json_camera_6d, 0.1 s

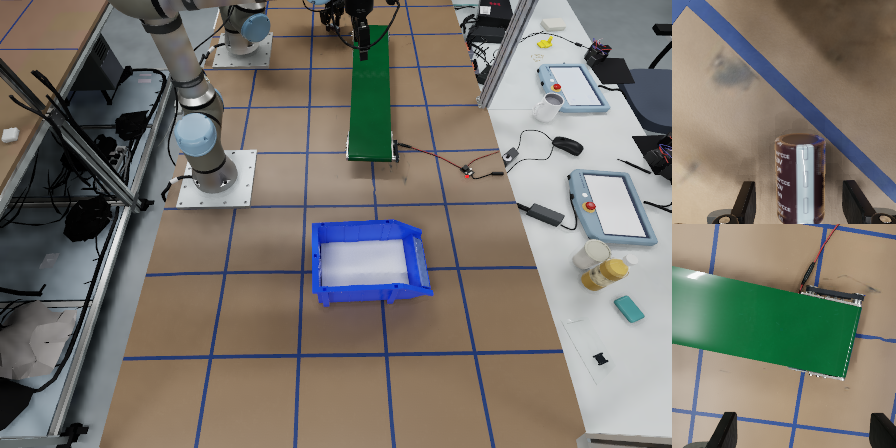R 71 -498 992, 10 50 86, 14 85 -51, 88. L -16 -948 1658, 1 49 87, -71 62 -34, 60. Camera 991, -1 -49 -87
{"right": {"position": [0.071, -0.498, 0.992], "rotation": [0.985, -0.172, -0.010, 0.143, 0.847, -0.512], "gripper": 0.088}, "left": {"position": [-0.016, -0.948, 1.658], "rotation": [0.706, 0.613, -0.354, -0.708, 0.620, -0.338], "gripper": 0.060}}

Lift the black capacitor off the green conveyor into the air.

{"right": {"position": [0.071, -0.498, 0.991], "rotation": [0.985, -0.172, -0.010, 0.143, 0.847, -0.512], "gripper": 0.088}, "left": {"position": [-0.016, -0.949, 1.657], "rotation": [0.706, 0.613, -0.354, -0.708, 0.620, -0.338], "gripper": 0.019}}
